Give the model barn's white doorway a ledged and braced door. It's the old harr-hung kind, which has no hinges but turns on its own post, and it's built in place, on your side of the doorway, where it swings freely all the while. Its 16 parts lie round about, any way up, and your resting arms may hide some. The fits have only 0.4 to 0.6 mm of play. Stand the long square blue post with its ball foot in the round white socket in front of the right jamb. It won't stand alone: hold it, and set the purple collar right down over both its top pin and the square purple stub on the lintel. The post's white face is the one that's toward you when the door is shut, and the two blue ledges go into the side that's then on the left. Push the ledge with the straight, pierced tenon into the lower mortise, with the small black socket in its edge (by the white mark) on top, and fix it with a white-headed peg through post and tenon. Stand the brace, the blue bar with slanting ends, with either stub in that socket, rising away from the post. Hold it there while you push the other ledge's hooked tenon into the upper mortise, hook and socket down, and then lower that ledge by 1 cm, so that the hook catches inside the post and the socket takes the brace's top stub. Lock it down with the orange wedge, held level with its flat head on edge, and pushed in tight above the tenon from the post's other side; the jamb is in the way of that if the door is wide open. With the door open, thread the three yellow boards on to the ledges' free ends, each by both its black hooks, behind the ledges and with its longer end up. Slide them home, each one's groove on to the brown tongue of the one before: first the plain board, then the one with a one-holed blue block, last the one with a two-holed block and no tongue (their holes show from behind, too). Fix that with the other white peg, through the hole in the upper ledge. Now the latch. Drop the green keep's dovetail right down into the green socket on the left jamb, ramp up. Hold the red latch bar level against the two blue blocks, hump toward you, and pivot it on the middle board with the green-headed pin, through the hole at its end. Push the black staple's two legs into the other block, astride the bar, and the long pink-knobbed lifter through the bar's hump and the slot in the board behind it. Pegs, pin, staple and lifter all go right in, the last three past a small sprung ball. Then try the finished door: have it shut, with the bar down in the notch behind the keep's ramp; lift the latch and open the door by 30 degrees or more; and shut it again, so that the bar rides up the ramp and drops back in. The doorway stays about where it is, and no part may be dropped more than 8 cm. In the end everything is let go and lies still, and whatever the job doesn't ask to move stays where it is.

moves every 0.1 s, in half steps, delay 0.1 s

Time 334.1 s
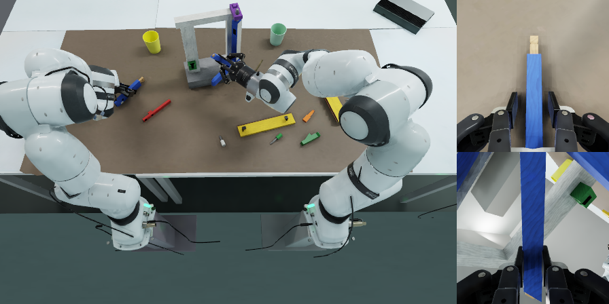C567 R485706443425500566448561441020e582624332 L384756441534582546580500440040e392624334

R503502503 L499494497
R503502503 L499494497
R503502503 L499494497
R503502503 L500494496
R503502503 L502496496
R503502503 L503494497
R503502503 L503494497
R503502503 L503496497
R503502503 L502496496
R503502503 L502496496
R503502503 L502496496
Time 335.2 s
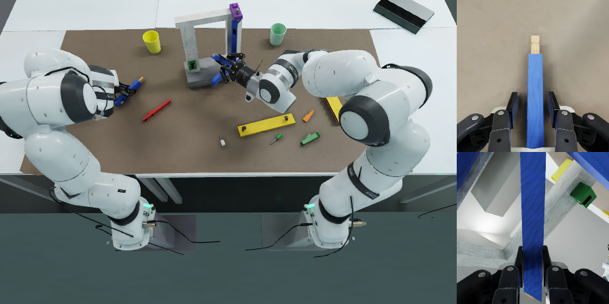C567 R485706443425500566448561441020e582624332 L383756442534582547580501441040e392624334

R503502503 L502498494
R503502503 L502500494
R503502503 L502502494
R503502503 L502502494
R503502503 L502502494
R503502503 L502502496
